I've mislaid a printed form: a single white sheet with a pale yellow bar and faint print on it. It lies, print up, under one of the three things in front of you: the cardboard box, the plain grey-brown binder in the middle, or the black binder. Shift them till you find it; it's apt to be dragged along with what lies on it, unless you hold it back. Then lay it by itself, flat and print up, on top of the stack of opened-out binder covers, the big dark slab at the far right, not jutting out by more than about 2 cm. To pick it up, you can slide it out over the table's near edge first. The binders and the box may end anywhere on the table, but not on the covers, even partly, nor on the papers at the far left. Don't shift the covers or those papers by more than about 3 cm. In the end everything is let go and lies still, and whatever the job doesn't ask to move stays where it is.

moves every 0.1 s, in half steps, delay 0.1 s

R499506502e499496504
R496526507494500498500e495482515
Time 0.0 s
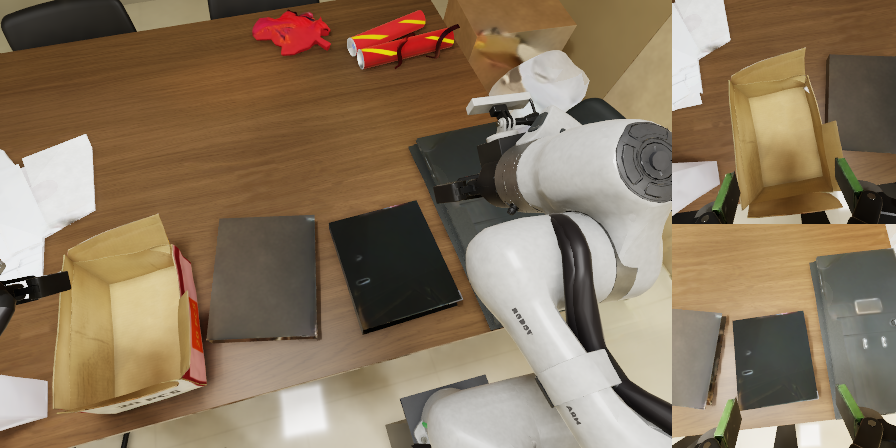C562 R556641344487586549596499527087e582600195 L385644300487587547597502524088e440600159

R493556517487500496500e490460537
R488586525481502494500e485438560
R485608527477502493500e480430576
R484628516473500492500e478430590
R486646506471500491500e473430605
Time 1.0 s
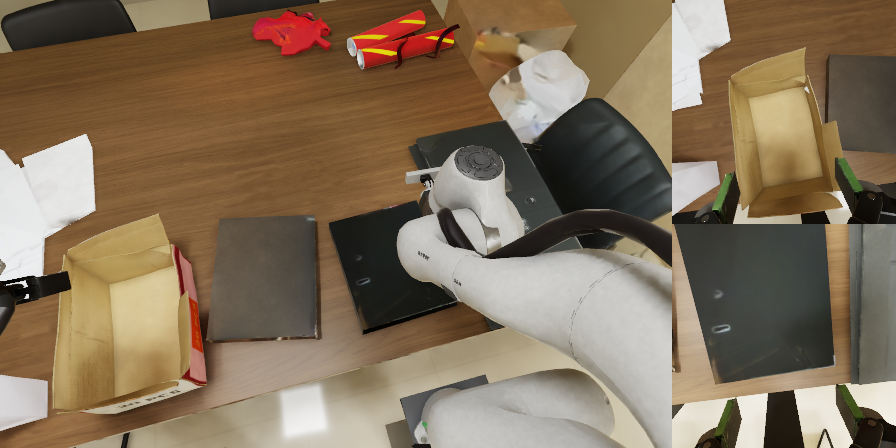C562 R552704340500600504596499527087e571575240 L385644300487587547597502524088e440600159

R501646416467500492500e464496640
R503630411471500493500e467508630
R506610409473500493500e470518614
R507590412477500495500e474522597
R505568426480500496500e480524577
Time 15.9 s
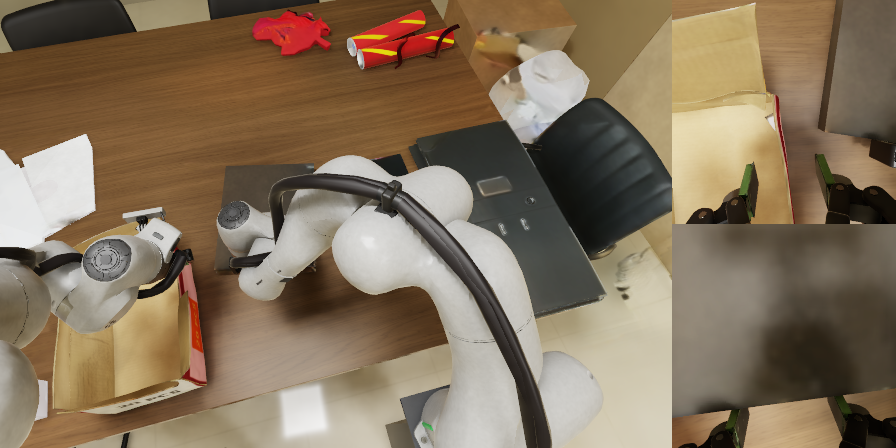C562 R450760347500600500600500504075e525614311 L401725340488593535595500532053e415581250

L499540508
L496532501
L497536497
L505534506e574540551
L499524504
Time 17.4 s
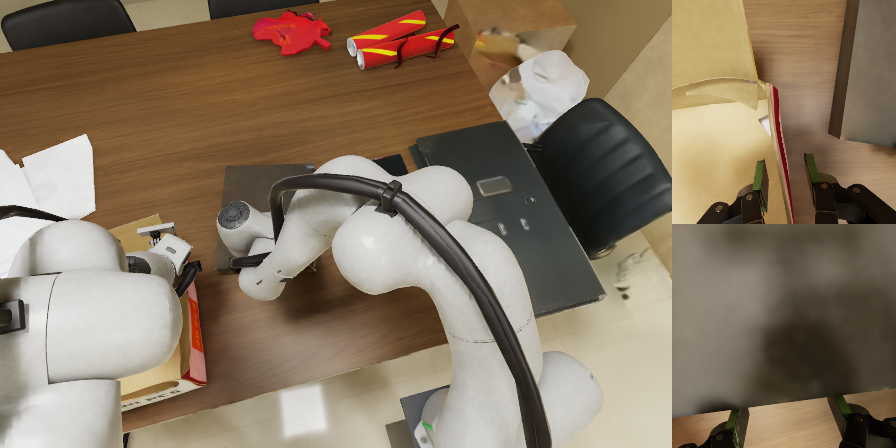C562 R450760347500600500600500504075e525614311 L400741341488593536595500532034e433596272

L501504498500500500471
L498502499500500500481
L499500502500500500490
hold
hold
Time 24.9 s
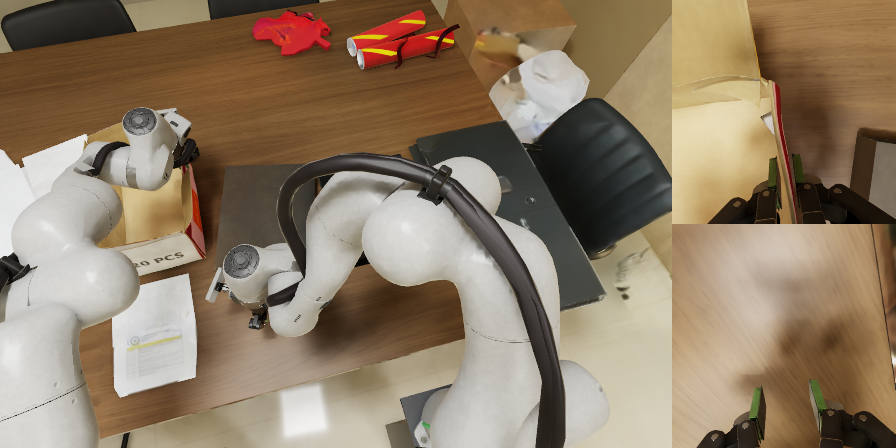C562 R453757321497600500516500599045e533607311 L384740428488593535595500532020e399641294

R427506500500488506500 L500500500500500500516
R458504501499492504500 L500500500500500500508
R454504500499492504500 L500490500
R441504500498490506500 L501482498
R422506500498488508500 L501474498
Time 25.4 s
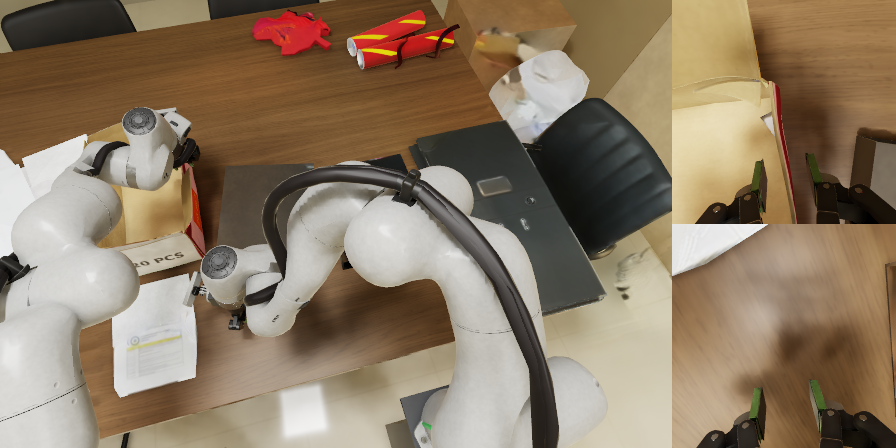C562 R438758321492600500506501600045e527614313 L384739428488593536595500532041e399640294

R452508499499492504500 L499484496
R456506501499494504500 L499480496
R444502503499490504500 L501472496
R420506500498488506500 L501458496
R451508497499492504500 L502472494
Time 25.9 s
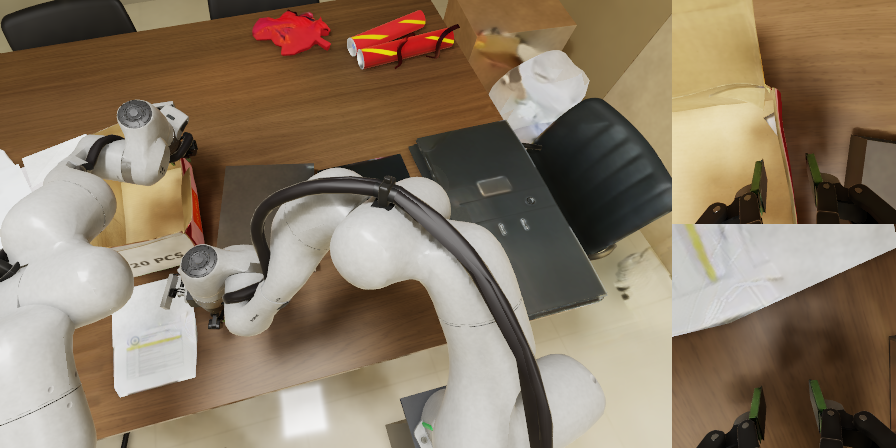C562 R422759321487599498497501600045e522622314 L384732428488593536595500532041e399636293

R454504500499492504500 L502478494
R446500504498490506500 L503474497
R422504502498488508500 L501460498
R452510499499492504500 L501472496
R454506500499494504500 L502478494
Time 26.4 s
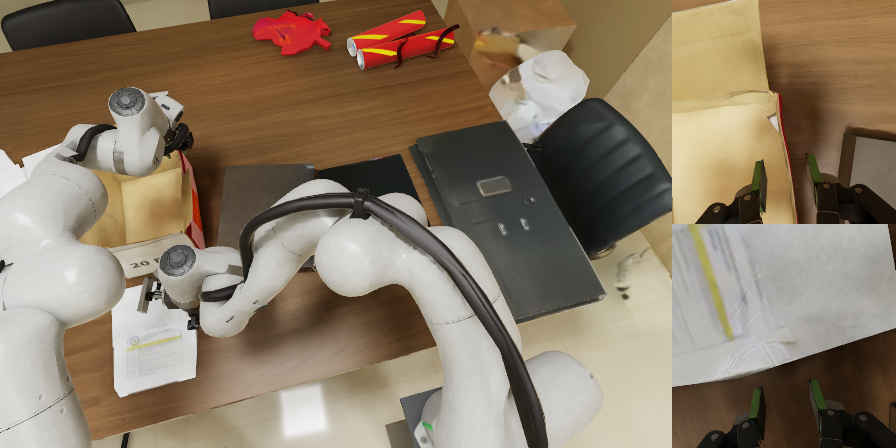C562 R407760320482598497488501599045e516632314 L384724428488593536595500532041e398631291

R444500503498490506500 L501474496
R426504502498488506500 L501462496
R450508499497492501500 L501472496
R462504501499494504500 L503484497
R468500502499494504500 L501486496
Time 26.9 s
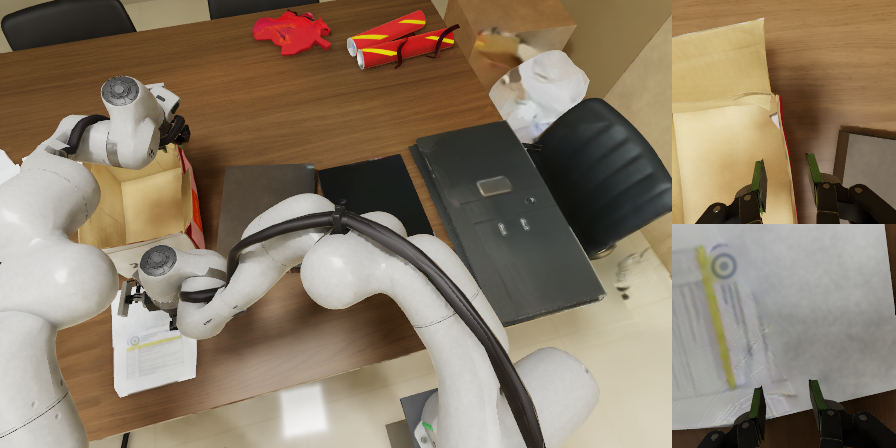C562 R394761320478597495480500598045e510641312 L385718427488593536595500532041e399627290

R466502502497496503500 L499482496
R469504499497496501500 L499482496
R477502501 L501490496
R484502503497498501500 L503492499
R485502501497496501500 L501492498
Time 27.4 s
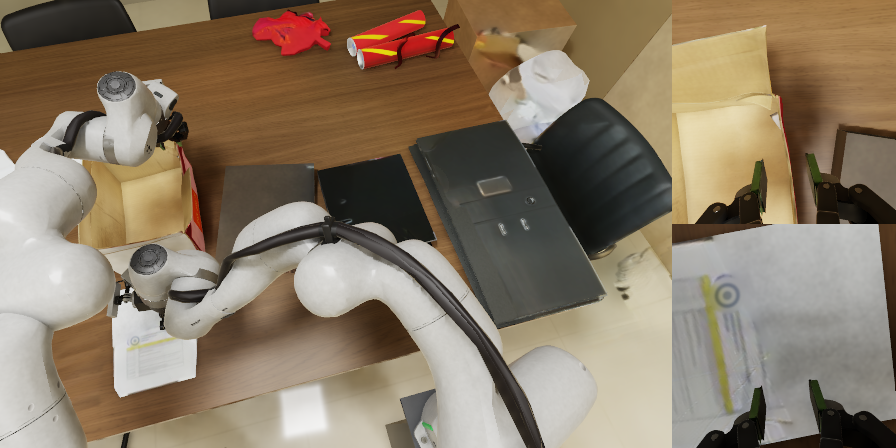C562 R387762320476597494476500597045e507646310 L385714427488593536595500532041e398625289

R485502501 L501490498
R485500500497498501500 L501490498
R484500499 L501490498
R491502501 L501494496
R497502503
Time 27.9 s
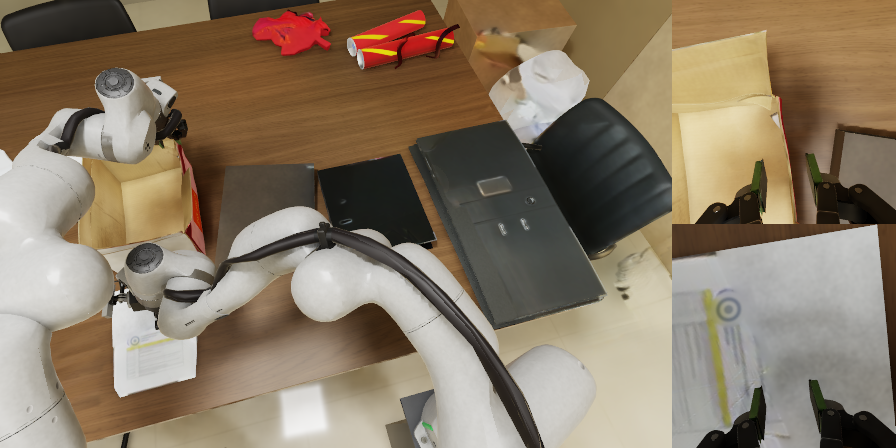C562 R384762320474596493474500597045e506649309 L385712427488593536595500532041e399624289

hold
hold
hold
hold
hold
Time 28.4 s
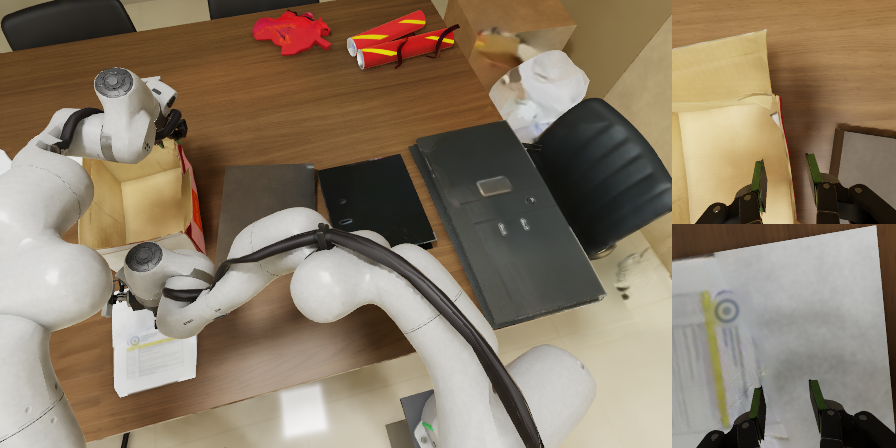C562 R384762321474596493474500597045e506650309 L385712427488593536595500532041e398624289

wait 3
R504504499
R507506498
R509510499
R506512500
R504514501
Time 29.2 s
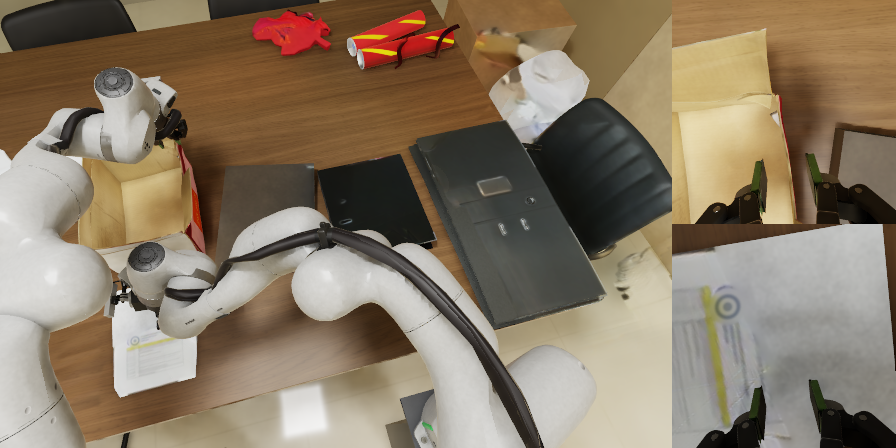C562 R385763320475596492474501597045e506650309 L385712427488593535595500532041e398624289

R502514501
R499512502
R497510503
R497512501
R499514502
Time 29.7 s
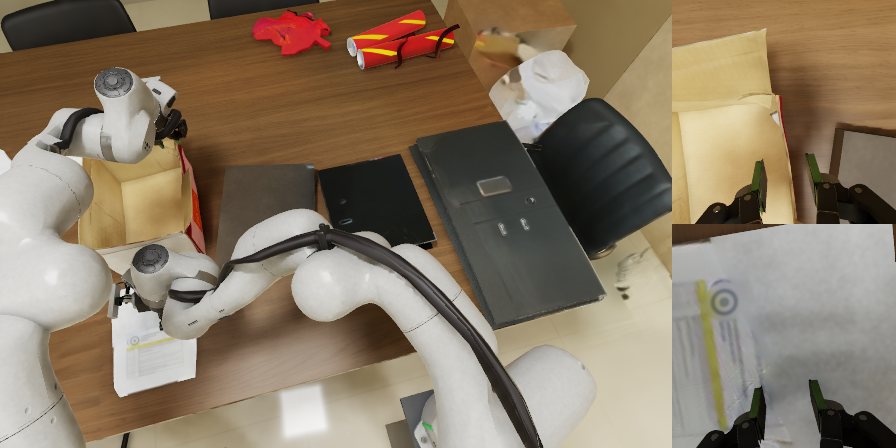C562 R385766320475596492474501597045e506652309 L385712427488593535595500532041e398624289

R500500500
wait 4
R502504501
R500508500
R509510497
R517510493499502497500
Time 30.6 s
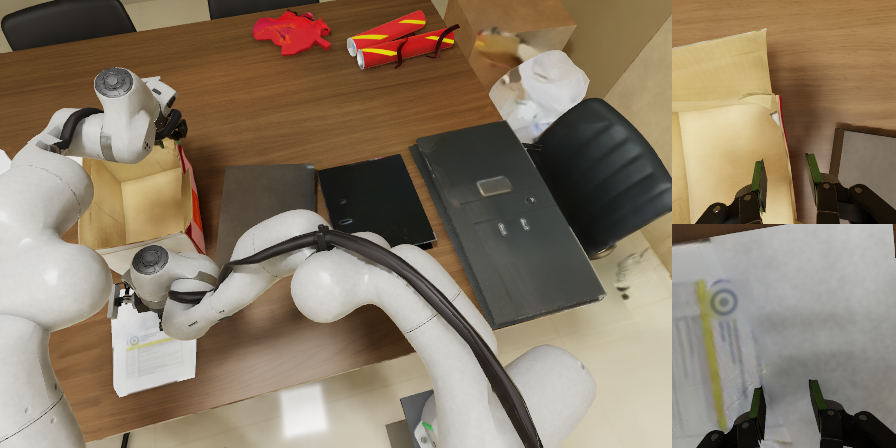C562 R385766320474596493474501597045e506651309 L385712427488593535595500532041e398624289

R531510487
R543512482500502494500
R557512478501502492500
R564512476501504490500
R569512474501504490500
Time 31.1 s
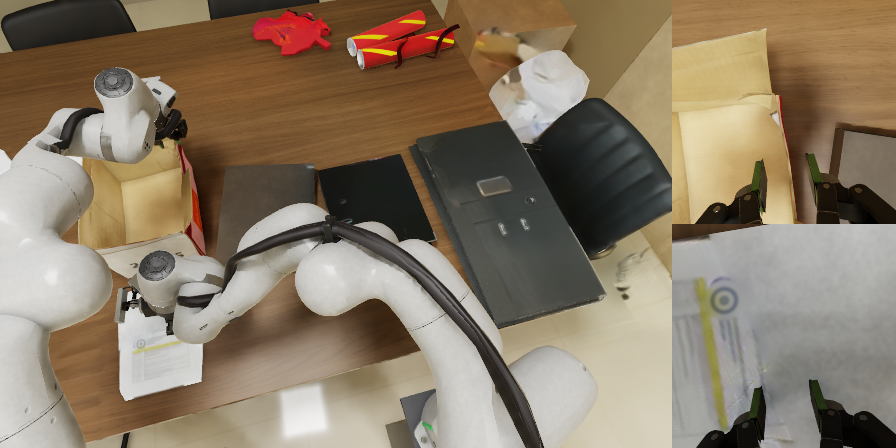C562 R392766317477597493476501597045e508646311 L385712427488593535595500532041e398624289

R569512474501504492500
R570510476501504492500
R574510479501502492500
R572510485501504492500
R571510487500504494500
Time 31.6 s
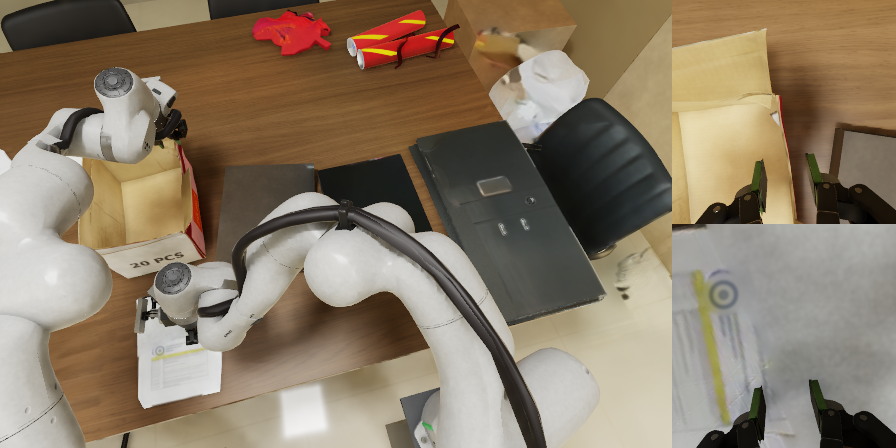C562 R407766312482598495479501598045e513635312 L385712427488593535595500532041e398624289

R572510491500504494500
R573510494500504494500
R574510498500504494500
R571510500499504496500
R573510500499504496500
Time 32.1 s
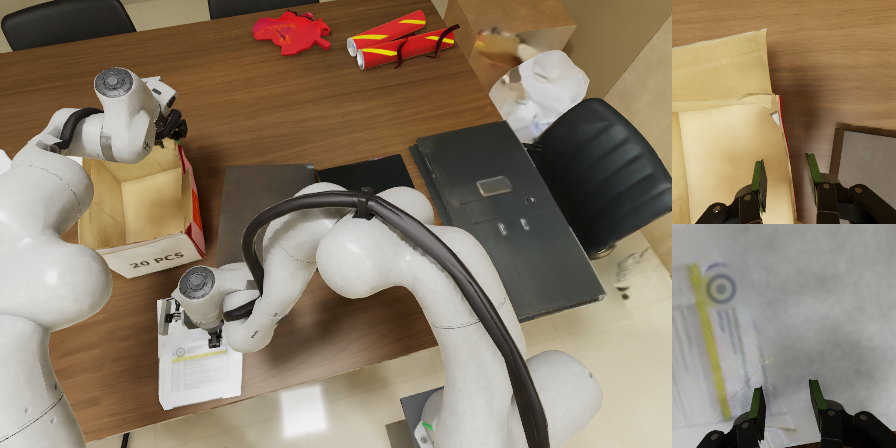C562 R423766311486599496483501598045e518626313 L385712427488593535595500532041e398624289

R573508500500504494500
R574508498500506494500
R572508498500506494500
R572508498
R571508500499504496500
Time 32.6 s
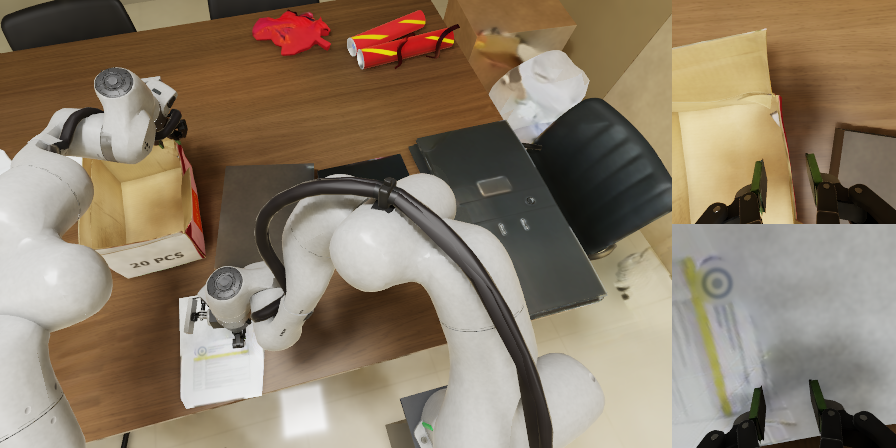C562 R439766311488599497487501599045e523618313 L385712427488593535595500532041e398624289

R571508500499504496500
R573508500500504494500
R574508498500504494500
R571508500500504494500
R570508499500504494500
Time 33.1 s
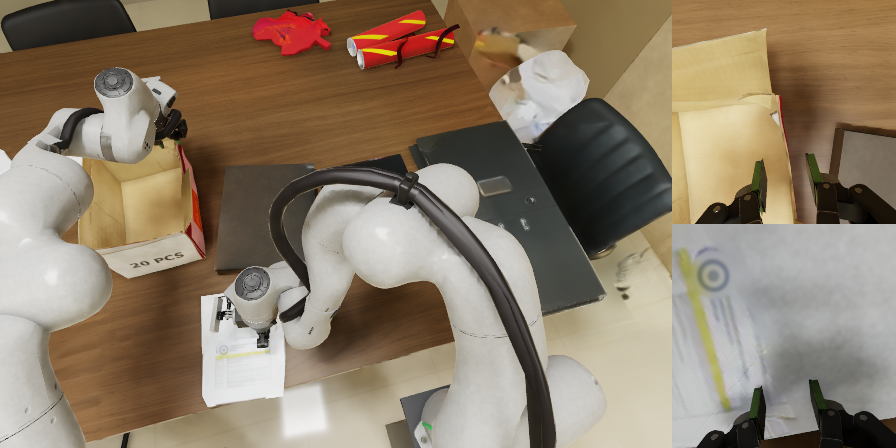C562 R455766311491600498491502600045e528612312 L385712427488593535595500532041e398624289

R570508499500504494500
R570508499499504496500
R568506498499504496500
R561506498
R557506499500504494500
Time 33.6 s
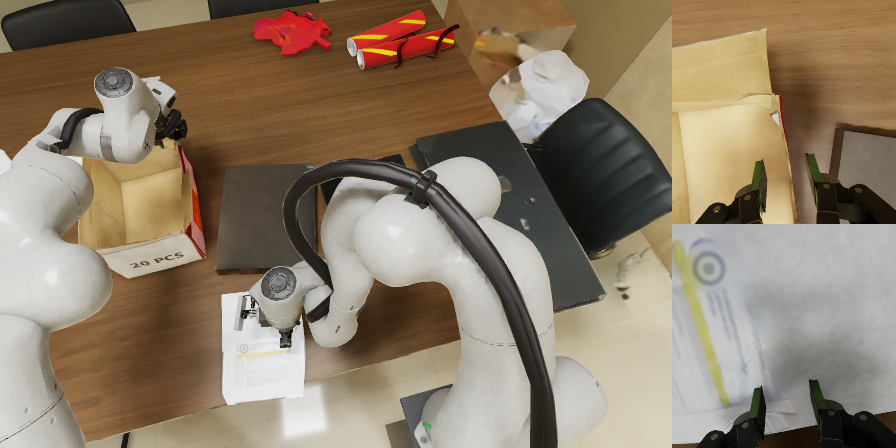C562 R469766311494600498494502600045e532608311 L385712427488593535595500532041e398624289

R551506499
R551506499501502496500
R549506499501502498500
R544506499499504496500
R540506500
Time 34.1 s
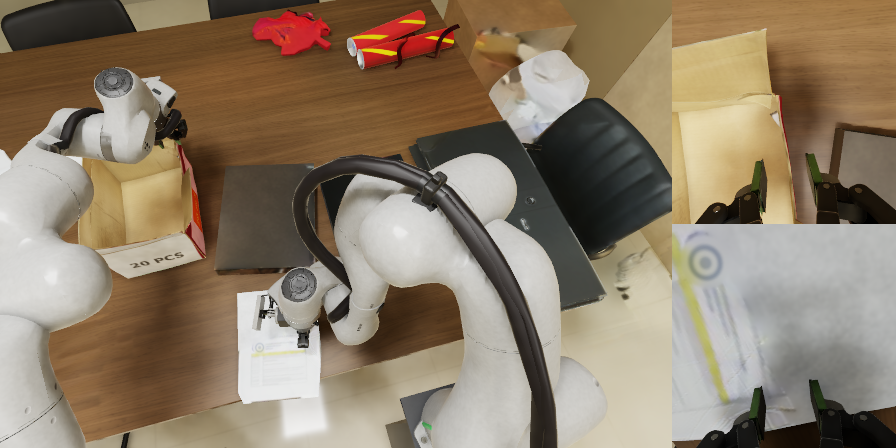C562 R480766312496600499497501600045e534605310 L385712427488593535595500532041e398624289

R540506500
R540506498501502496500
R539506498
R536506499
R538506499499502496500
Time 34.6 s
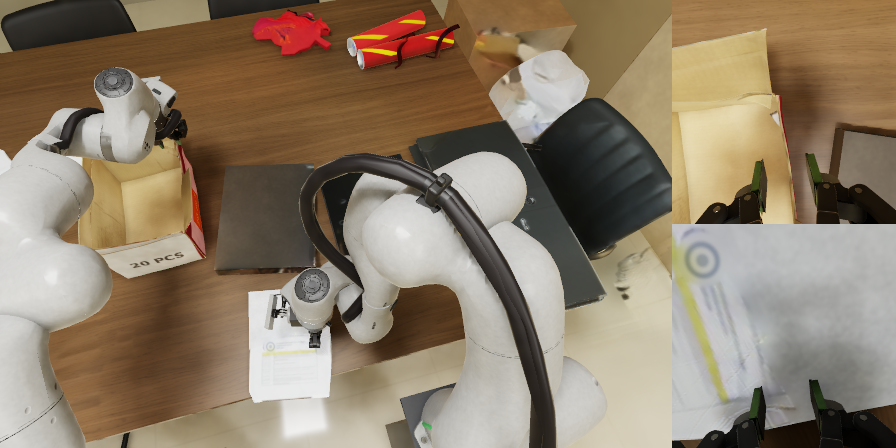C562 R488767312497600499499501600045e535603309 L385712427488593535595500532041e398624289

R527506500
R525506500
R523506499
R528504498
R521506498
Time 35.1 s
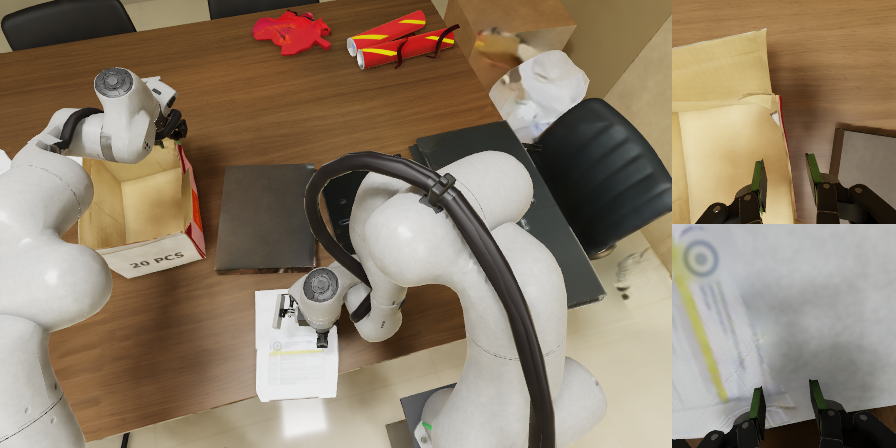C562 R493767312498600499500501600045e536602309 L385712427488593535595500532041e398624289

R517506499499502496500
R517504499
R521504498
R525504500
R519506500
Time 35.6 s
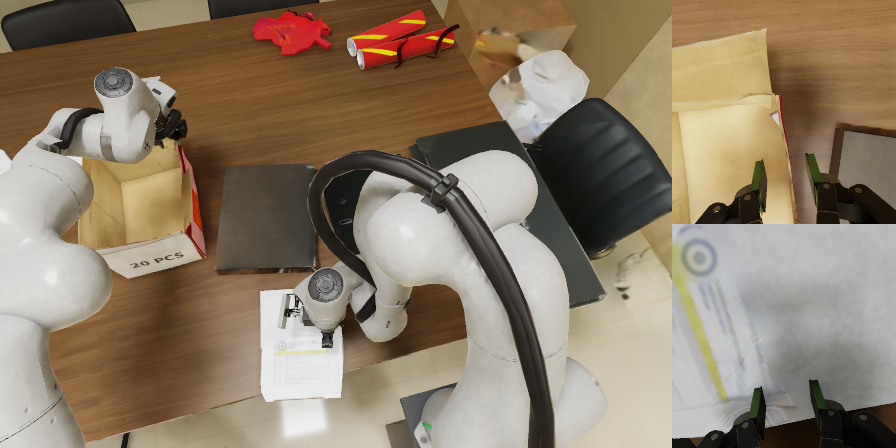C562 R496767312499600499501501600045e537602308 L385712427488593535595500532041e398624289

R511506499
R506504500
R504504499
R504504499
R504504499
R504504499
R504504499
R504504499
R501462490509500499500
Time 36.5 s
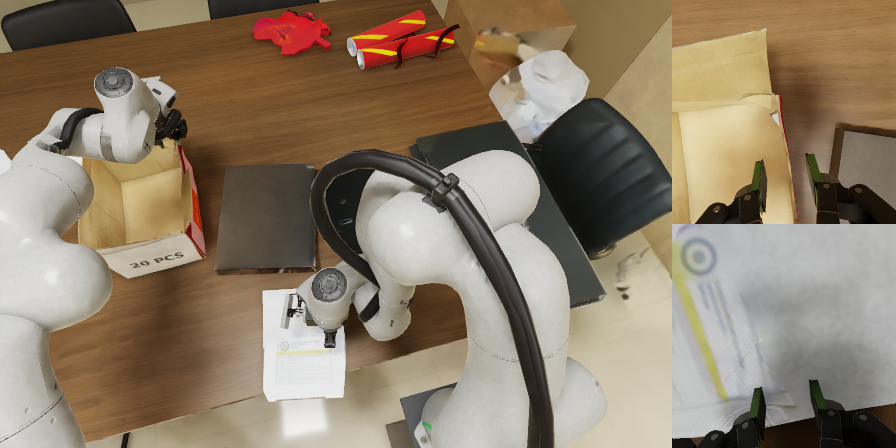C562 R498767312500600499501501600045e537600306 L385712427488593535595500532041e398624289

R498422480517500499500
R487390467532498500505
R484394459538498499500
R488446471523498501500
R496486492
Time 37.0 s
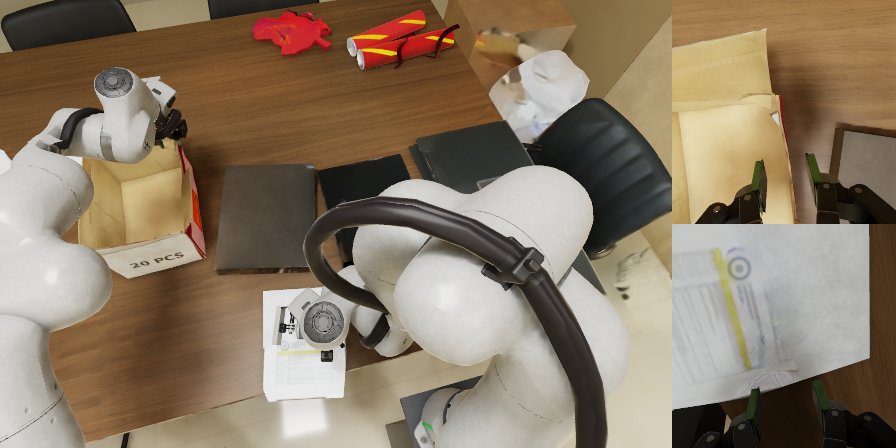C562 R496747305500598519499481598050e540585287 L385712427488593535595500532041e398624289

R503510509
R498504506
R492496499
R496496499
hold
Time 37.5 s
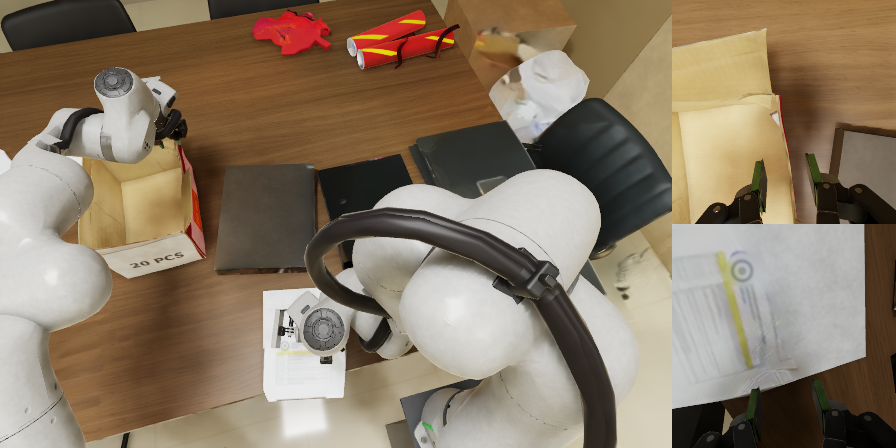C562 R496747305499598520499480598050e540584285 L385712427488593535595500532041e398624289

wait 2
R497502497e496500499
R491508489503500497500e487504496
R483516476509500492500e469508490
R474522462514500490500e453512483
R467524452518500489500e443516474
R467524445522500490500e438518465
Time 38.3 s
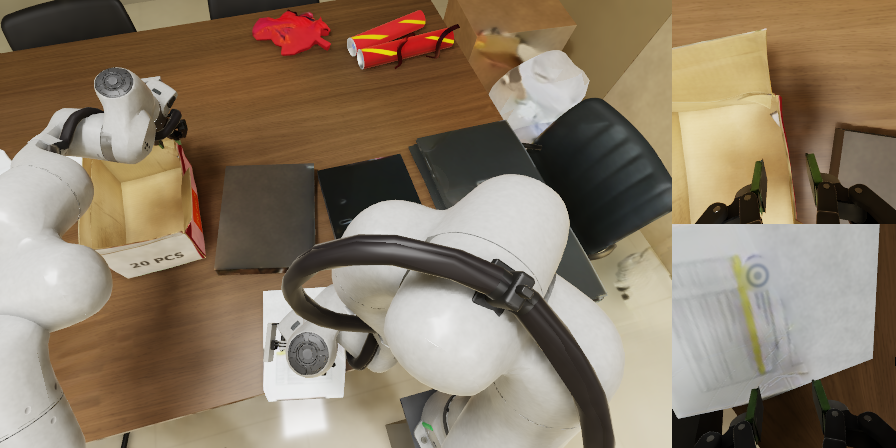C562 R492750299505596527498474596050e534586282 L385712427488593535595500532041e398624289

R467524439525500493500e432522455
R466522435528500496500e430524442
R469518432532498500500e434526431
R474514431533496502500e440526424
R479510433532494506500e450526421
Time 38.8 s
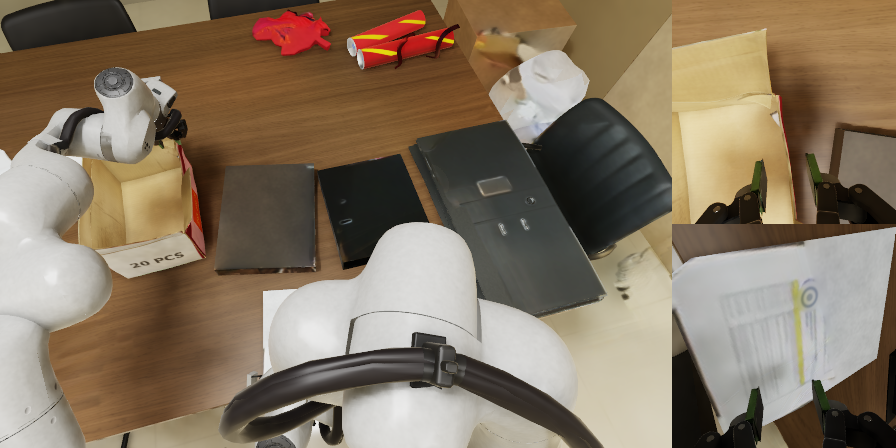C562 R485755282508587549495451587050e519591268 L385712427488593535595500532041e398624289

R483504436531494510500e462524423
R485500443528494511500e470522428
R490498453522496511500e480518437
R493500464514496509500e488514452
R495500482508498507500e494508473
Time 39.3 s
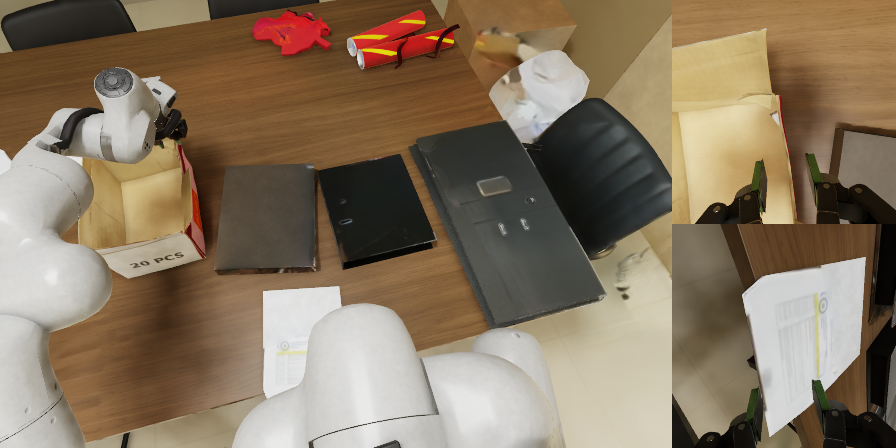C562 R482755267498573569495431573050e510596251 L385712427488593535595500532041e398624289

R497502497e497504491
R497502503
hold
hold
hold
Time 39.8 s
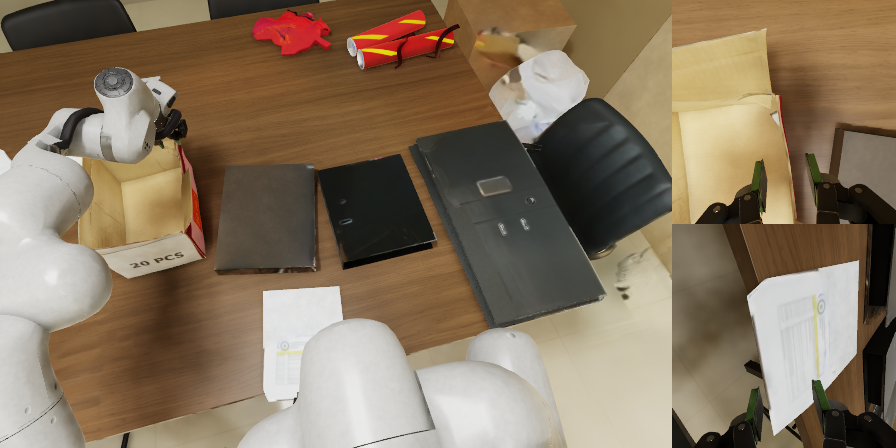C562 R481755266496571571497429571050e509597248 L385712427488593535595500532041e398624289

R499514502
R501528504
R505546506500498500500
R502552507
R500540519500498500491
R497526530500498500491
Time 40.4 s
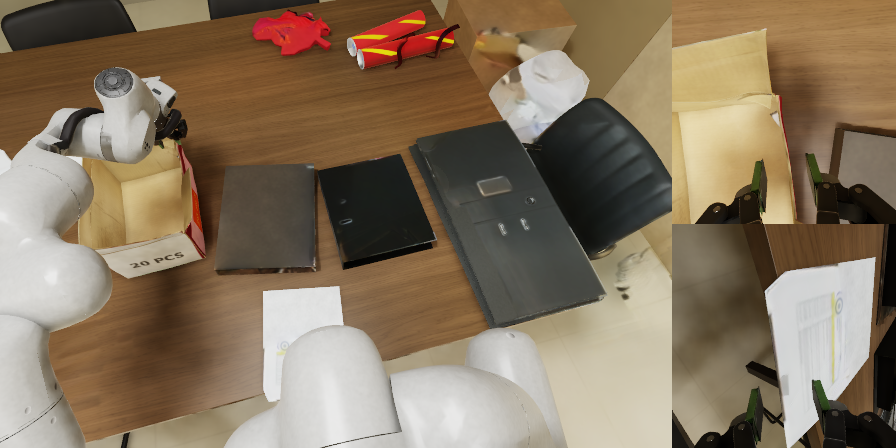C562 R483764267496571571495429570048e504603248 L385712427488593535595500532041e398624289

R495506534499498502480
R499496531499500502486
R500484519499500502477
R499474510500500500486
R499466508500498500481
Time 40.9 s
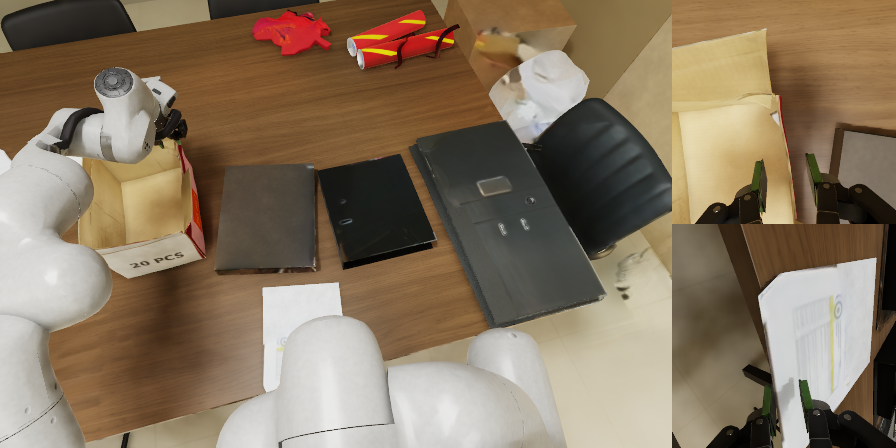C562 R482764274495571571495429570022e503603250 L385712427488593535595500532041e398624289

R503462509500500500489
R503460511500500500488
R501462509498502499493
R501478504498502499495
R504494501
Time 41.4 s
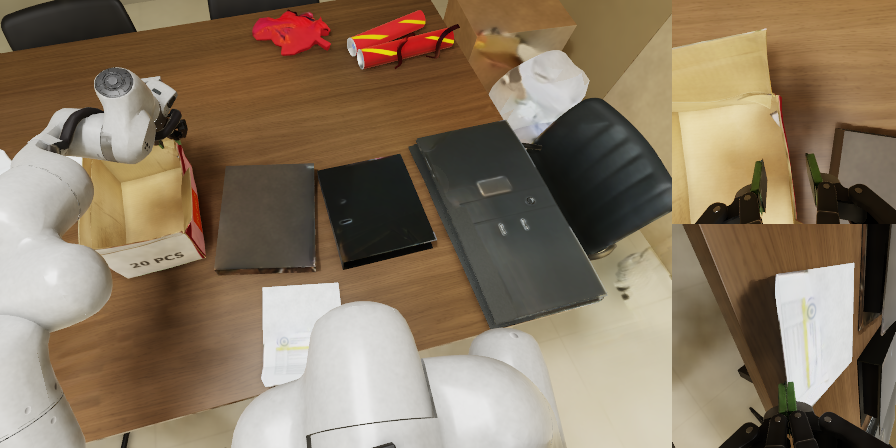C562 R481755277495571570495429571001e510596252 L385712427488593535595500532041e398624289

R504502499
hold
hold
hold
R500474513500502500498
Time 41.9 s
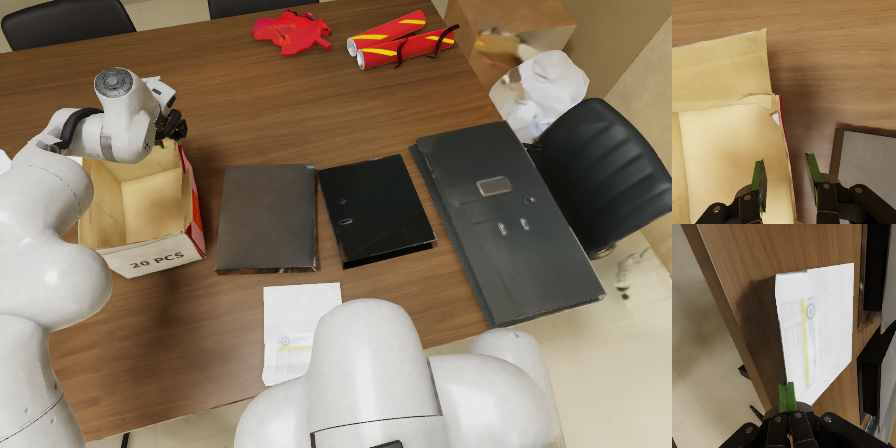C562 R482755277495571570495430571001e512594252 L385712427488593535595500532041e398624289

R500448527497506501498
R500412546494512500498
R504398554492514499498
R504394554492514498498
R505398550492512499498
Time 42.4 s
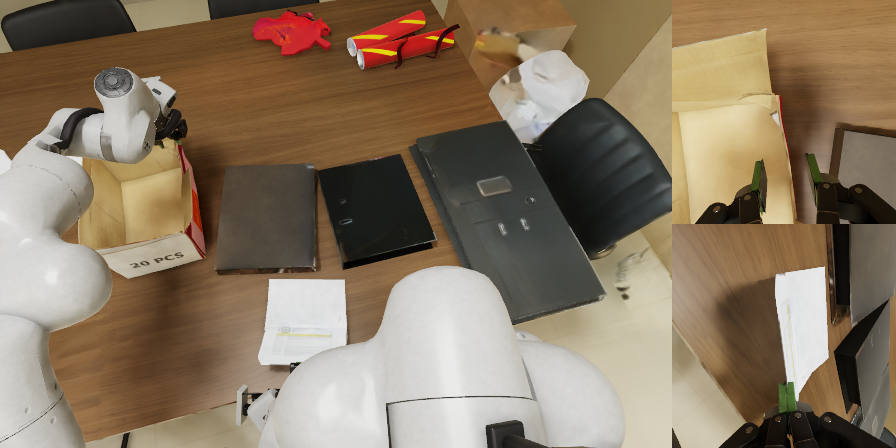C562 R481737286500573568502432573001e529583256 L385712427488593535595500532041e398624289

R503400551492514499498
R504398554492514499498
R505398552490514499498
R503398551492512499498
R509402557492514499498
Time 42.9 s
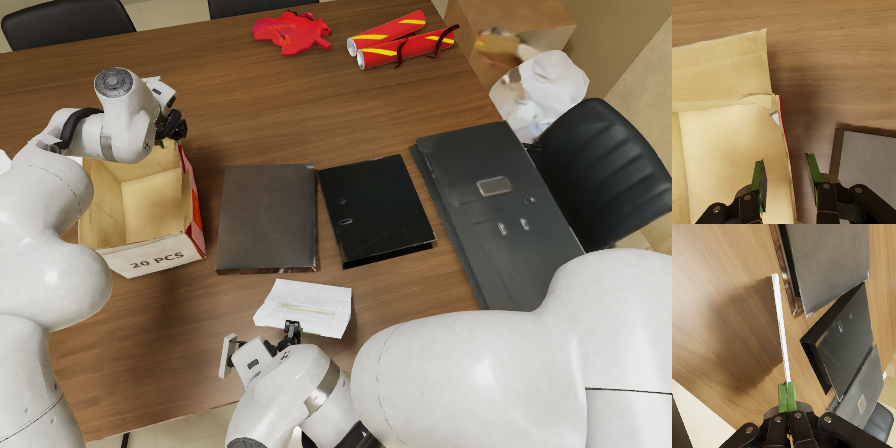C562 R481710300508578562512437577001e557574255 L385712427488593535595500532041e398624289

R512406562492514498498
R523418572492516498498
R533426580494520500498
R538452573496518501498
R534466559496514499498
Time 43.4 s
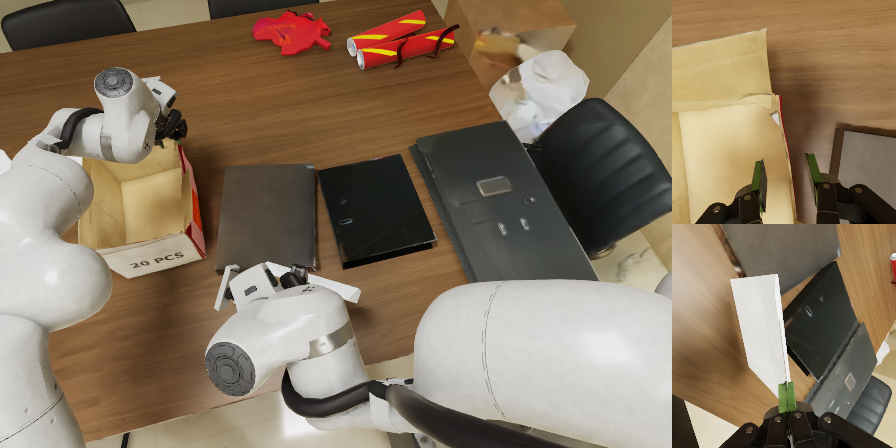C562 R486688319517581556525441577001e573574254 L385712427488593535595500532041e398624289

R534478553498512499498
R523482539498508499498
R527482542497508501498
R532484546500512500498
R539478561498514499498
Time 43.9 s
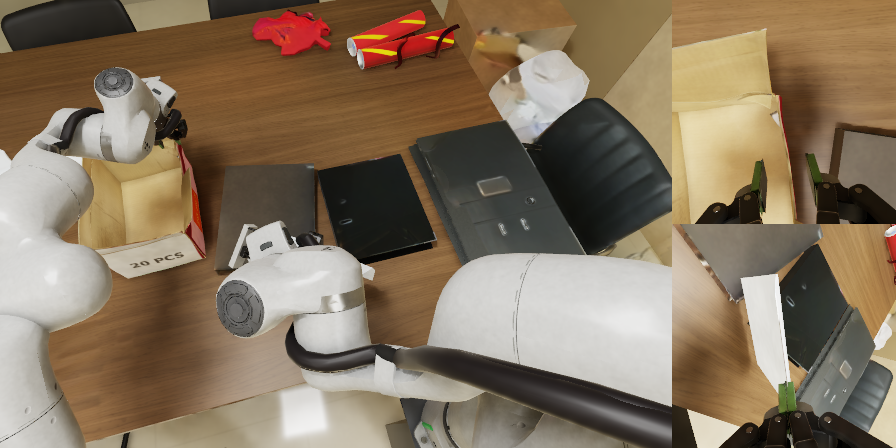C562 R494682331523582553533443575001e577574254 L385712427488593535595500532041e398624289

R527484542500508500498
R528488538499508502498
R539490544498512499498
R550484560498514499498
R531488541500508500498
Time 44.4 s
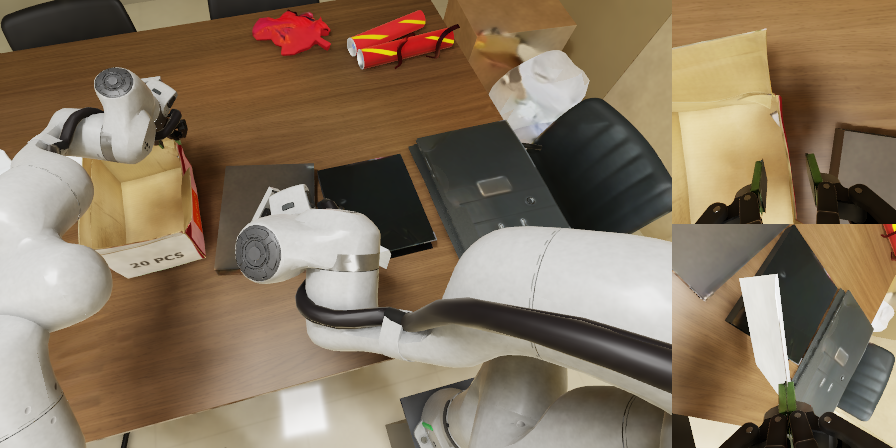C562 R503678343528583549541444572001e578574255 L385712427488593535595500532041e398624289

R530494532500498500498
R542496541500492500498
R558494556499492502498
R539496535499494502498
R535502528500492500498
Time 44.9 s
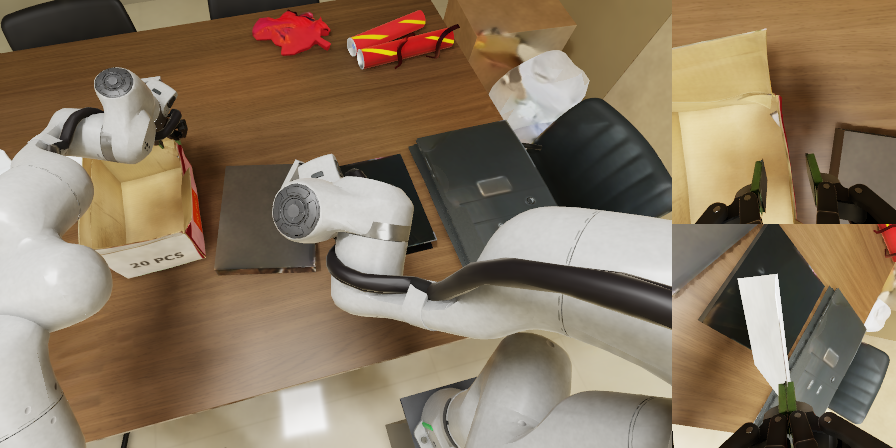C562 R514676355527583549540444573001e582575254 L385712427488593535595500532041e398624289

R544502535501490498498
R562502549500488500498
R542502532499490502498
R538504527501492503498
R546504533502490501498
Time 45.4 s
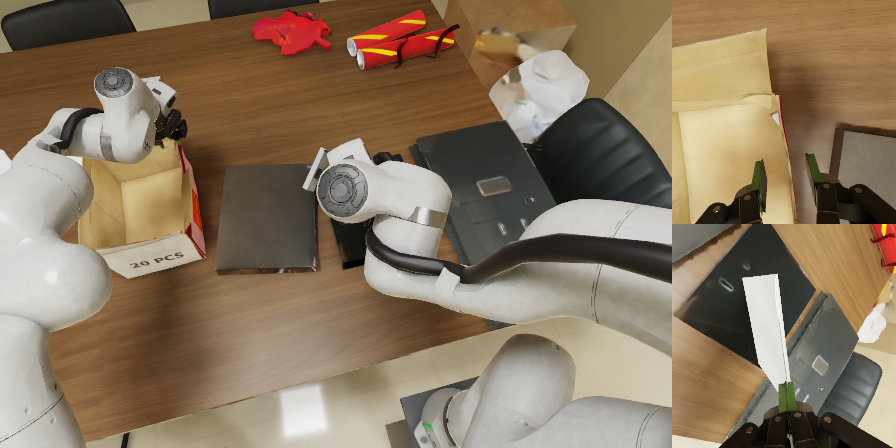C562 R525676363523583551534444576001e587576252 L385712427488593535595500532041e398624289

R563504545500490500498
R545504529500492500498
R538504527500492500498
R546504533500490500498
R565506546499488502498
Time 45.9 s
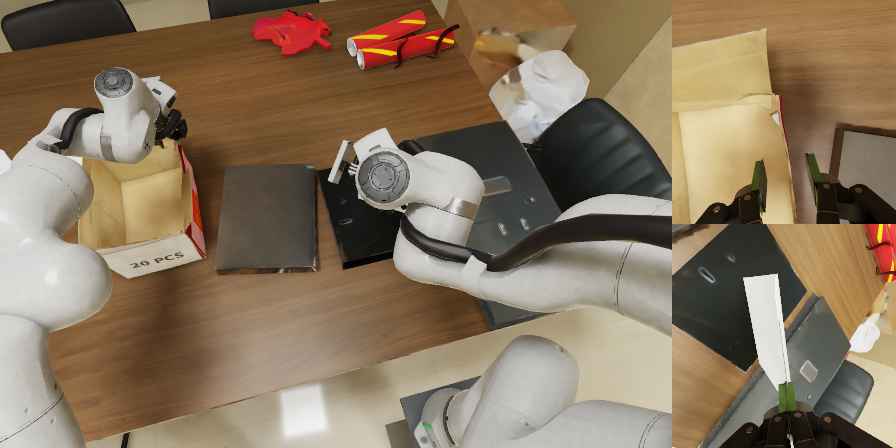C562 R537677372520583552528444578001e590577252 L385712427488593535595500532041e398624289

R542504532502492501498
R535504528500492500498
R544504535500490500498
R563504547499490502498
R544504533500492500498
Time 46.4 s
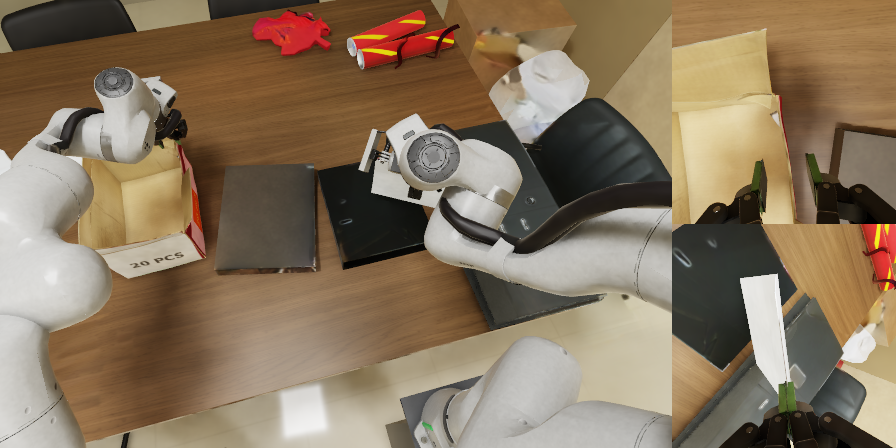C562 R550678381515583554522444580001e591577253 L385712427488593535595500532041e398624289

R536504530501492498498
R543506537500490500498
R563506545500488500498
R543504530499492502498
R535504530499494502498
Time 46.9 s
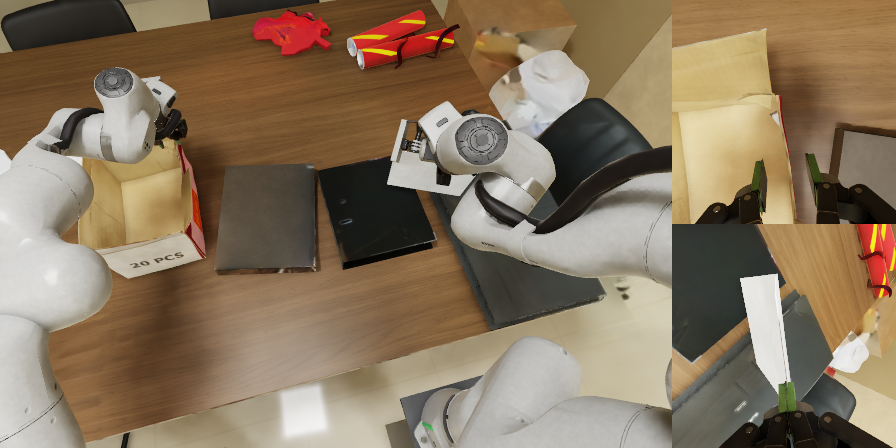C562 R563679390511583555516444581001e591577257 L385712427488593535595500532041e398624289

R543506537500490500498
R563506547500488500498
R540504532500492500498
R535504530499492502498
R544504535500490500498
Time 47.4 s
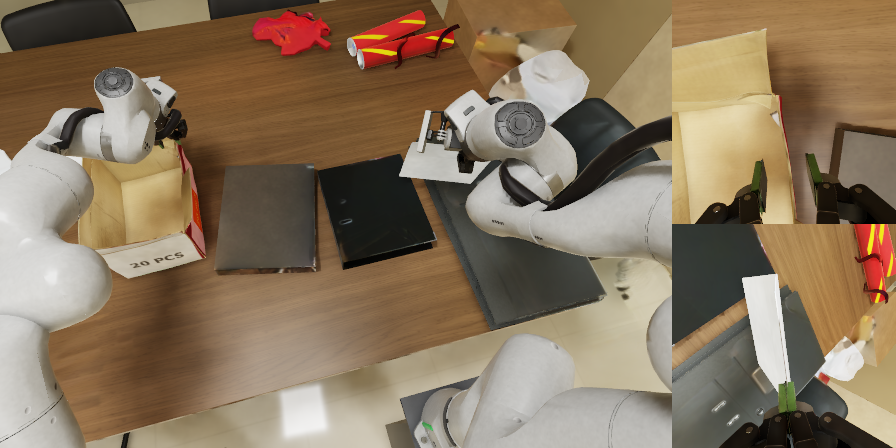C562 R574680398507583555510444582001e591577263 L385712427488593535595500532041e398624289

R563506545500490500498
R540504532500494500498
R536504532499492502498
R545504535499490502498
R564506543499488502498
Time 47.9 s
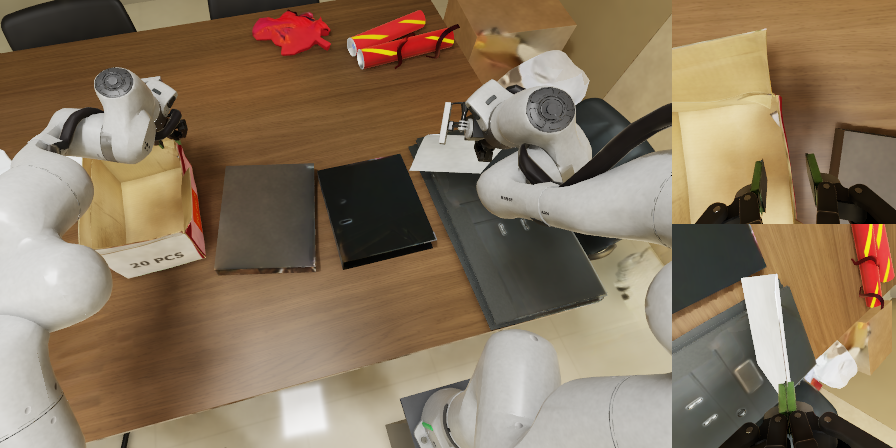C562 R586680407503583556503444583001e595580269 L385712427488593535595500532041e398624289

R541506530500492500498
R538504531500492500498
R547504536501490498498
R563506545500490500498
R545508531499492502498
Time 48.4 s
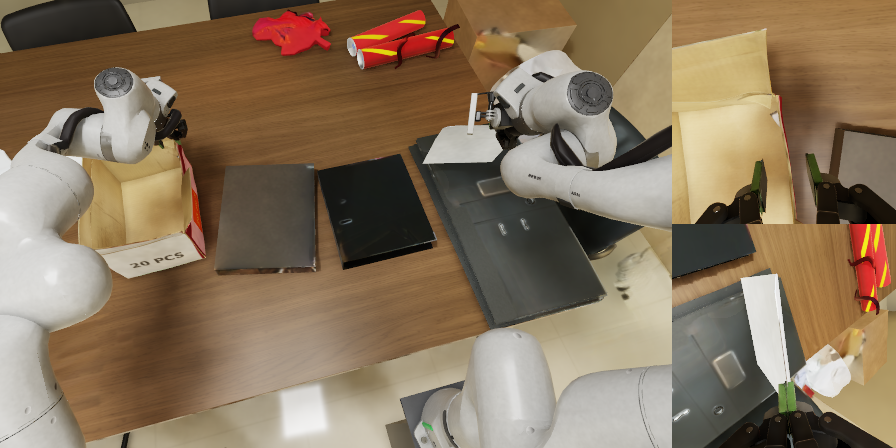C562 R599681416498583556497444583001e610588273 L385712427488593535595500532041e398624289

R536504530498492499498
R545504535499490497498
R563508545500490500498
R543510530499492502498
R538522514500492500498
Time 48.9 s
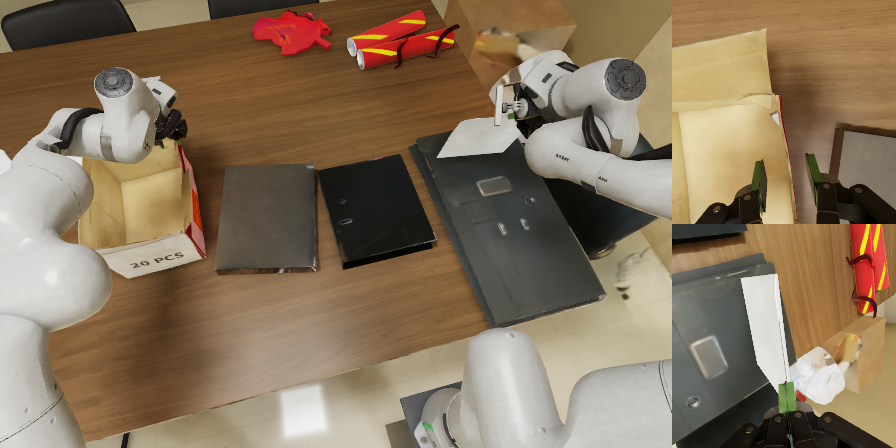C562 R612683425493583556491444582001e622600277 L385712427488593535595500532041e398624289

R544534501499492497498
R558550502500490500498
R543556484500494500498
R519554466
R507552452
